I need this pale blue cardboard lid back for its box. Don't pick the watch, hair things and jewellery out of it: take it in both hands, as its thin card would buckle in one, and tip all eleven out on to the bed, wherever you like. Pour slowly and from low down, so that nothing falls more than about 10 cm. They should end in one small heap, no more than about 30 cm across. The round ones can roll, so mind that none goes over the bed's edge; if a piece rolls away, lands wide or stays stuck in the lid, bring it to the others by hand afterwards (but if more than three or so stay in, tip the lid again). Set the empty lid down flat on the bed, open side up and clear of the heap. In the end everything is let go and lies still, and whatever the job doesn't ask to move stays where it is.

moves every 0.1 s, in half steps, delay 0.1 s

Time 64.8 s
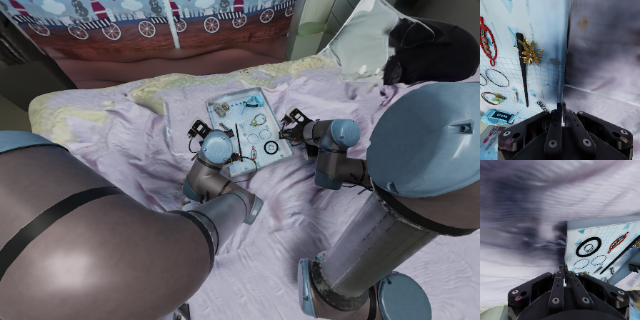C565 R541681362464578550408478468004 L476681358488580559407512466004

R500504496
R500504496
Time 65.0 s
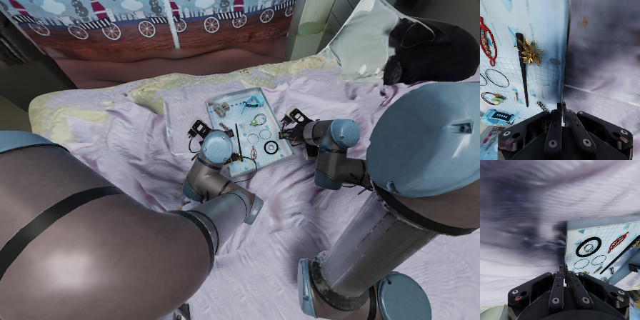C565 R541681362464578551408478468004 L476681358488580559407512466004

R500504496
R500504496
R500504496
R500504496
R500504496
R500504496
R500504496
R500504496
R500504496
R500504496
R500504496
R500504496
R500504496
R500504496
R500504496
R500504496
R499498494 L502494496
R499490492496500500496 L503486492496500500496
R500474484492500501496 L503468486492500501496
R500460478488500501496 L504452480490500503496
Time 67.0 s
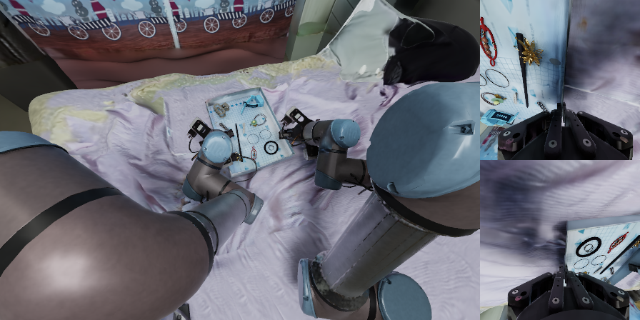C565 R541681361464579550408478468004 L476681357488581558407511466004

R501446472486500501496 L504436476488502503496
R503440468484500502496 L505428471486502501496
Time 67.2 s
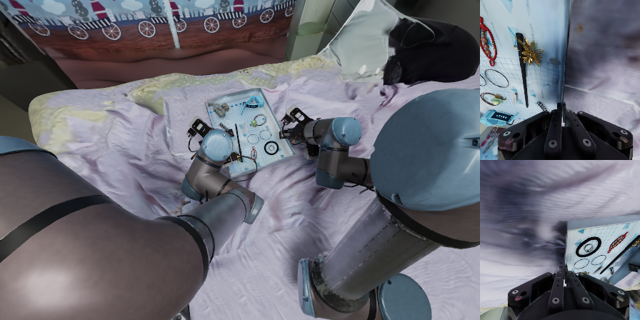C565 R541678360464580547408477469004 L476678356488582556407509465004

R502442462484500502496 L507430465484502502496
R504446455484500502496 L506436459484502500496
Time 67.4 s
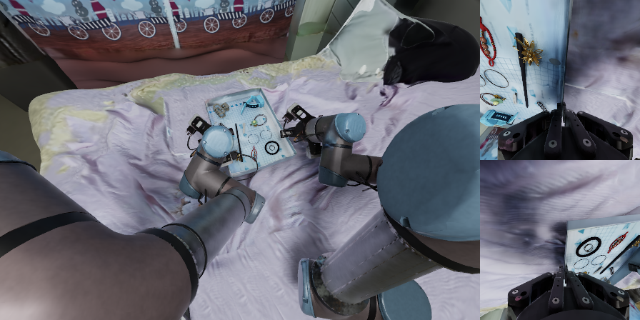C565 R541674358463582545408475469004 L476674354487584553407508465004

R505452441482502502496 L507442445482502500496
R505456427482502502496 L508448433482502500496
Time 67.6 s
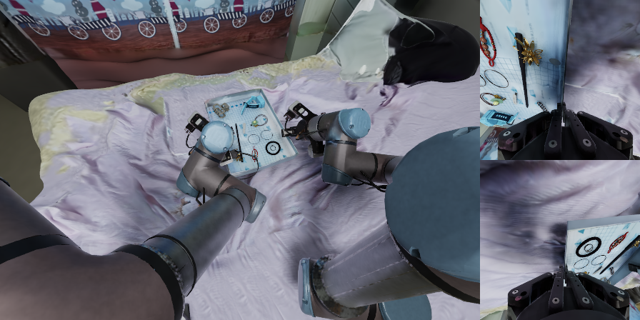C565 R541671355463583542408474470004 L476671351487585550406506465004

R505458407482504502496 L510450417482502500496
R506460391480504500496 L511454401482504500496
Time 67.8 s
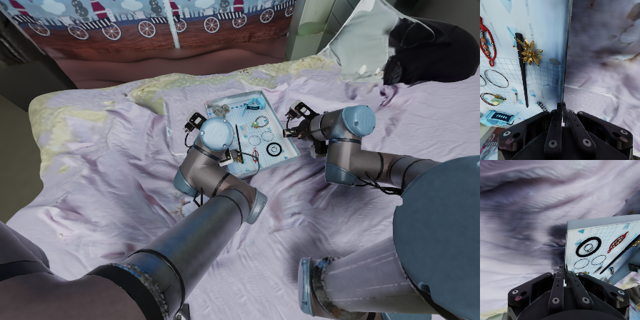C565 R541668351463584539408473472004 L477668347487587547406505465004

R507460379480504500496 L512454388480504500496
R508460371478504500496 L511456380480504498496
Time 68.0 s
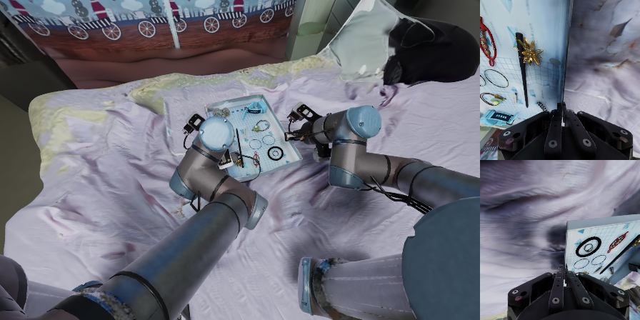C565 R542666344464586536408472474004 L477665341487589544406504466004

R508458369478502498496 L511456378478504496496
R506458369478502498496 L511458380478504496496
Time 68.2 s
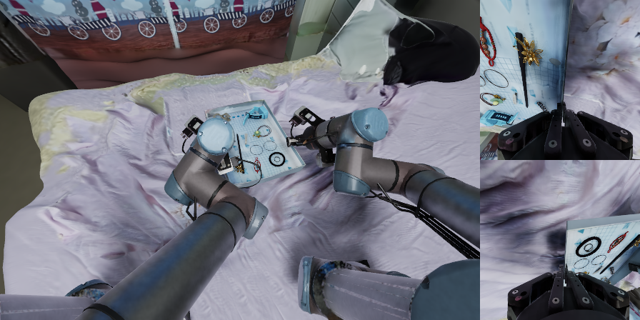C565 R542663337464588532407471476004 L477663334488591540406502466004

R506456373478502496496 L511460382477504494496
R504454375478502496496 L509460385477504494496
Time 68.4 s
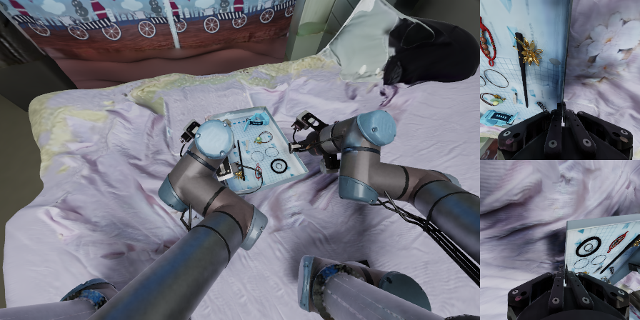C565 R543661329465589528407470478004 L478660327489593535406501467004

R504452377475502494496 L509460387475504492496
R505450379473502494496 L509460387473504492496
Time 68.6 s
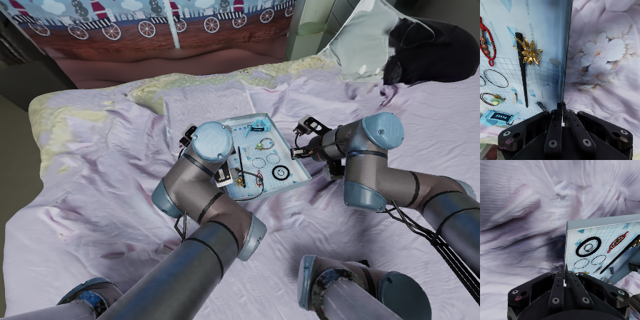C565 R543658322466591524407470480004 L478658320490595531405501467004

R505450385471502493496 L510460391473502490496
R504446391471502493496 L510458395471502491496
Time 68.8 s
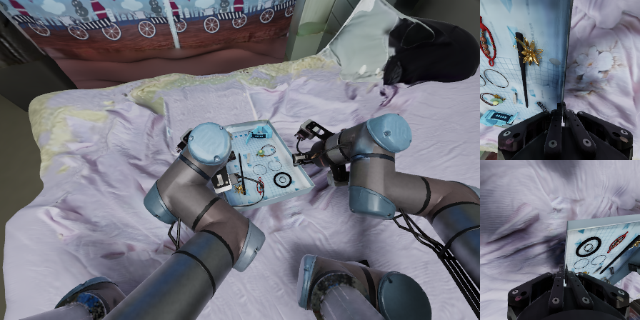C565 R544655315467593519406471482004 L479656314492596525405500468004

R503446405471502493496 L509460407471502491496
R502446417471502493496 L508460419471502491496
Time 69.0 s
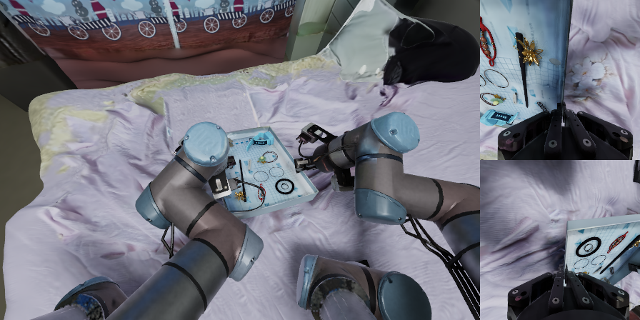C565 R544652308469594513406471484004 L479654307493598519405500468004

R500446436471500493496 L508458437471500491496
R499444452469500493496 L507458449469500491496
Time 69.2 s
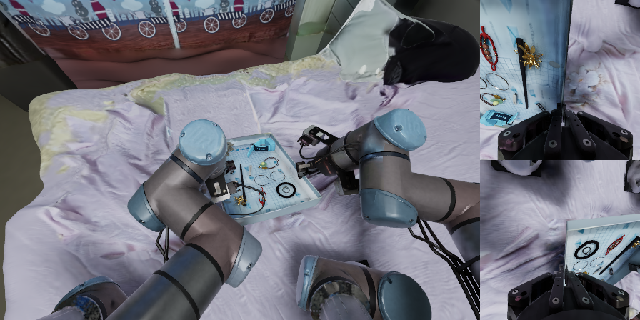C565 R544649304471595508405472486004 L479652303495599513405499469004

R497444466467498491496 L505458463469500489496
R496442476465498491496 L503458472467500489496
